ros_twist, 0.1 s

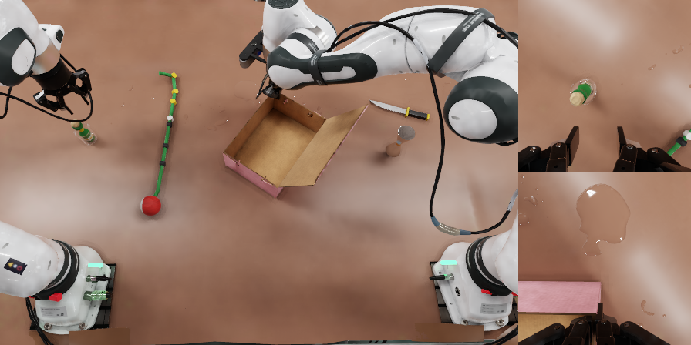R 508 -27 83, -1 1 -100, 83 -56 -2, 6. L 414 514 184, -3 0 -100, 62 -79 -2, 45. Camera -121 20 1020, 37 1 -93, -1 -100 -1

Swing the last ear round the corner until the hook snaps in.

right_twist: {linear: {x: -0.076, y: 0.069, z: 0.002}, angular: {x: 0.01, y: -0.01, z: 1.17}}
right_gripper: {position: 0.000}
left_twist: {linear: {x: -0.027, y: 0.096, z: -0.145}, angular: {x: 0.01, y: -0.02, z: 0.31}}
left_gripper: {position: 0.045}
